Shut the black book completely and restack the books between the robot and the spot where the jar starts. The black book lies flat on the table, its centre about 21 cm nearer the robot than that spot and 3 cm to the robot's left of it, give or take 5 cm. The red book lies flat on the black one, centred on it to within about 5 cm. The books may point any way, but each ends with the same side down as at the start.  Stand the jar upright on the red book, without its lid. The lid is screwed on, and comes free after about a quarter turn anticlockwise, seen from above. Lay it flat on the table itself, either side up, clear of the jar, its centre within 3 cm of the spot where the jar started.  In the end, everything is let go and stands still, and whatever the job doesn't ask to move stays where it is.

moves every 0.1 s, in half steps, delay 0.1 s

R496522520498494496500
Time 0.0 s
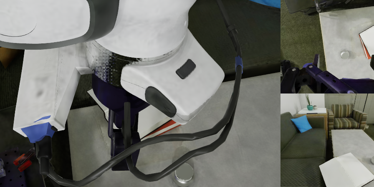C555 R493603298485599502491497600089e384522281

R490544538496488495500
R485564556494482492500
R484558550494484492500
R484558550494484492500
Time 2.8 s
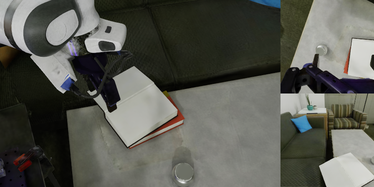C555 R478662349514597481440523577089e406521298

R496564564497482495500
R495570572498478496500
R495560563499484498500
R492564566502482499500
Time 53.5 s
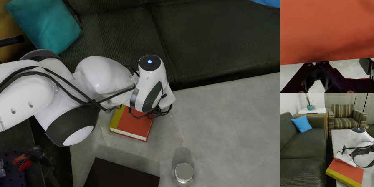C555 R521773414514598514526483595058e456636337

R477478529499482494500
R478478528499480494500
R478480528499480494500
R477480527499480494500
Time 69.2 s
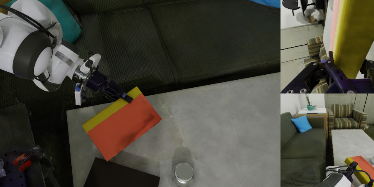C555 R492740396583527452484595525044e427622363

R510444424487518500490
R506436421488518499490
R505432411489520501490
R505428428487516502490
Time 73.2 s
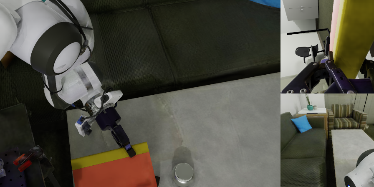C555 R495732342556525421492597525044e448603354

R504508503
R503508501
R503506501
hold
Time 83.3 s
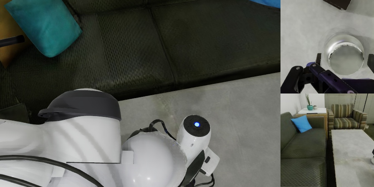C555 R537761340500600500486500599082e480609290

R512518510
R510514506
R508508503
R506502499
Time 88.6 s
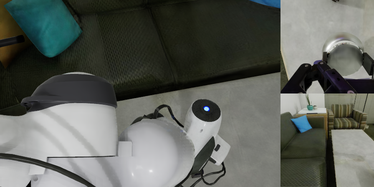C555 R540742341500600501486499599064e480594287

R398440479501544502490
R421456483504536498490
R421466481503538496490
R421470479504542494490
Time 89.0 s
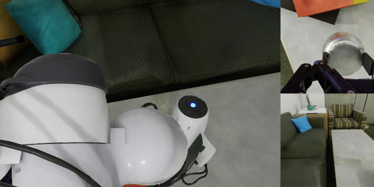C555 R528737339497600501503500600064e479584285

R438470483503536492490
R430470485501538493490
R426468485500542491490
R440466492500534491490
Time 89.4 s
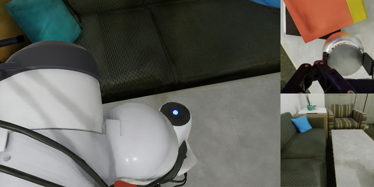C555 R517737336496600502521499598064e477578286

R433466491501536493490
R427464491503542492490
R441466493503536492490
R430466490504538494490
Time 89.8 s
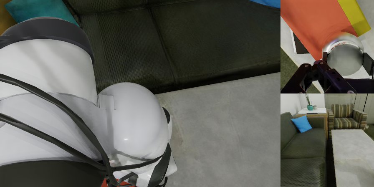C555 R506737333498600502539499592064e476574292

R428466493504540494490
R437466495505534496490
R438472497505532496490e473470580
R445474502505530497490
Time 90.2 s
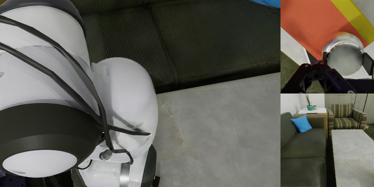C555 R497736330499600501554499584064e473570300

R450478502507530496490
R460482504505524497490e496488495
R477490507506516499490
R493498508506512499490
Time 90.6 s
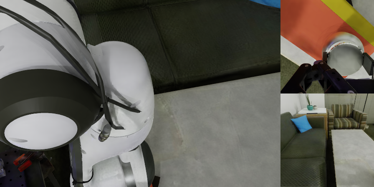C555 R489736329500600501564499577064e472570305

R500504509506508499490e513508445
R499510512506504499490e517514438
R497514513506504499490
R495518512507502501490
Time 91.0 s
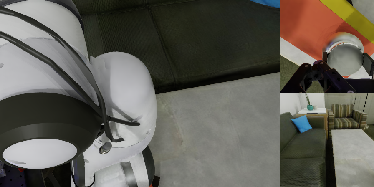C555 R489737328501600501566499575064e473570301

R495518512507502501490
R496514515507502501490e511520463
R498508519506502499490e508514467
R498502519506502499490
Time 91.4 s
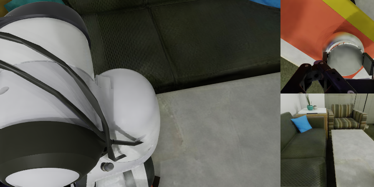C555 R488739328501600501566499575064e475573297

R499498516506500499490
R498498514506500499490
R498498514506500499490
R497498513506502499490
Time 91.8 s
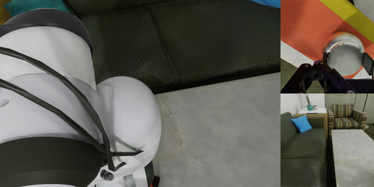C555 R488739328501600502566498575064e475573294

R497500508
R498500505
hold
hold
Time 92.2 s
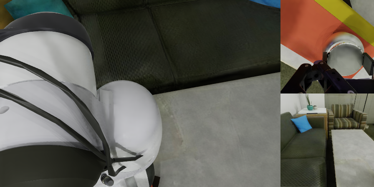C555 R488739329502600503566496575064e476574293

hold
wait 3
R498504501
R498510501
R500516500
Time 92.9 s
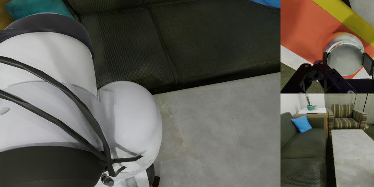C555 R488739330502600504567496574064e476574293

R500518500e507520470
R500514500e507516470
R501510497
R502508495
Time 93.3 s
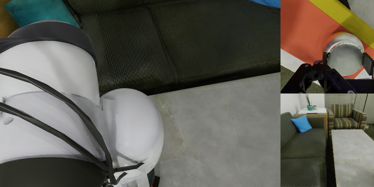C555 R488740330502600505567495574064e476576291

R502508495
R500508496496494500490
R499508494496494500490
R501508493
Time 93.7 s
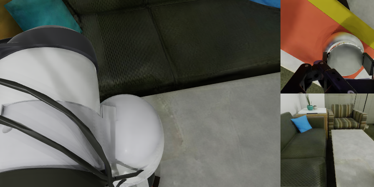C555 R488740331502600506567495574064e476576289

R501508493
R501508493
R501508493e503504501
R501508493496496502490e503504501
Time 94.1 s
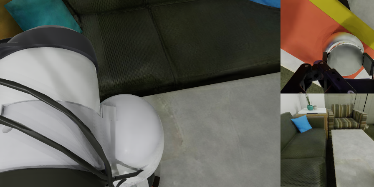C555 R488740331502600506566495575064e476576289

R501508493496492500490e503504501
R501508493496486500490e503504501
R501508493496480500490e503504501
R501508493496474500490e503504501
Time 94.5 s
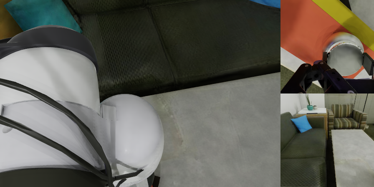C555 R488740331501600505563495578064e476576289

R501508493496468500490e503506501
R501508493496464500490e503506501
R502508490496460500490e503506501
R502508490496456500490e503506501
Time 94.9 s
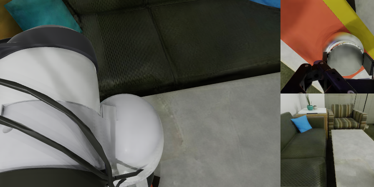C555 R488740331501600505547495588064e476576289

R502508490497452499490e503506501
R500508491497448499490e503506501
R500508491497444499490e503506501
R500508491497438499490e503506501
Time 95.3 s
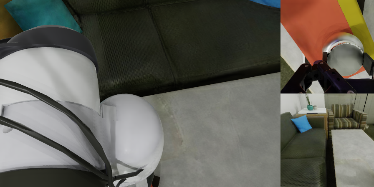C555 R487741331501600505526495597064e477576289

R500508491497436499490e501504502
R500506491497434499490e501504502
R498506492497432499490e501504502
R498506492497430499490e501504502
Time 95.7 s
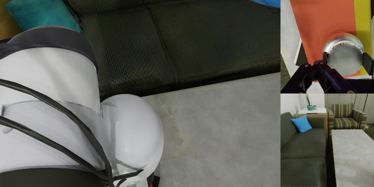C555 R488741331501600504493496600064e477576289

R498506492497428499490e501504502
R496506493498426501490e501504502
R496506493498426501490e501504502
R496506493498426501490e502504504
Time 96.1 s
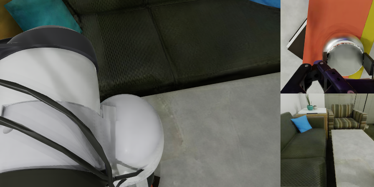C555 R488741331501600503457497590064e477576289

R494506492498426501490e502504504
R494506492500426500490e502504504
R494506492500426500490e502504504
R492506493500428500490e502504504
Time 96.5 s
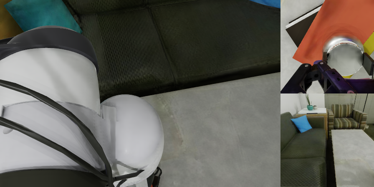C555 R488741330501600503426499567064e477576289

R493506495500428500490e502504504
R493506495500428500490e502504504
R493506495500430500490e502504504
R493506495500432500490e502504504
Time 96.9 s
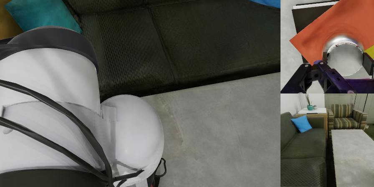C555 R488740330502600503407500536064e477576289

R491506495500434500490e503504505
R493506495500436500490e503504505
R492506493500438500490e503504505
R492508493500442500490e503504505
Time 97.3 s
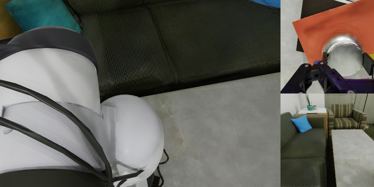C555 R488740331502600504400502504064e477576289

R493508490498444501490e503504505
R493508490498448501490e503504505
R493508490498454501490e503504505
R495508489498460501490e501504506
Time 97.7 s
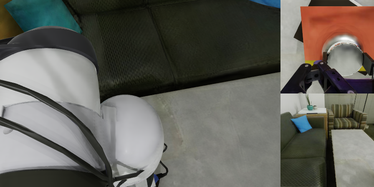C555 R488740331502600504403503476064e477576289

R494508487498464501490e501504506
R494508487498470501490e501504506
R494510487498474501490e501504506
R496510487498480501490e501504506
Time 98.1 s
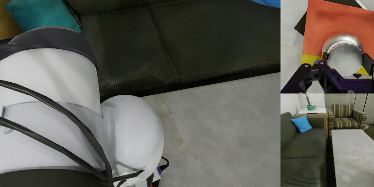C555 R488740332502600505409504459064e477576289

R496510487498486501490e501504506
R496510487499492503490e501504506
R496510487499494503490
R496510487
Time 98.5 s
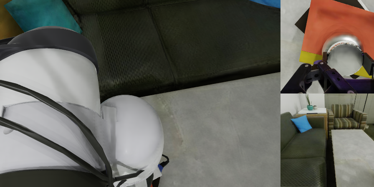C555 R488740332502600505412504453064e477576289

R496510487
R498508487
R500506491
R501506493
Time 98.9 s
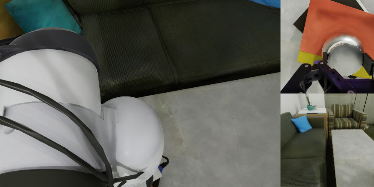C555 R487740331501600506412504452064e477577289

R499506494
R499506494
R500498496
R500490496
R499484498
R500476500
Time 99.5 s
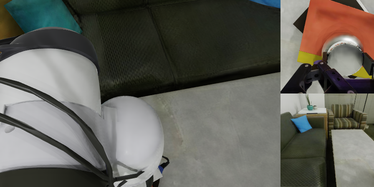C555 R487740331501600506412503452064e477576290

R500458500
R499440498
R499422498
R499410498
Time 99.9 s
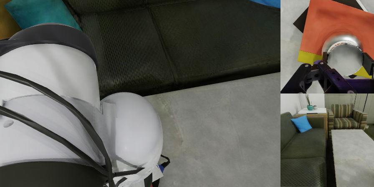C555 R487739331500600505412502452064e476575290

R524420504496514497490
R542436508496524497490
R549452514497528499490
R532464511497520499490
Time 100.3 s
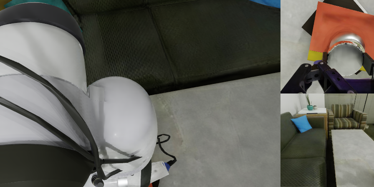C555 R493732331500600505409502459064e474569291

R526472512498518501490
R524476508498516501490
R528478506498516501490
R528480506497514499490
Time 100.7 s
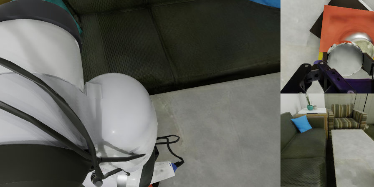C555 R497731333500600505405502468064e473567290

R523482506497514499490
R518484509498512501490
R517484512498512501490
R517486512498512501490
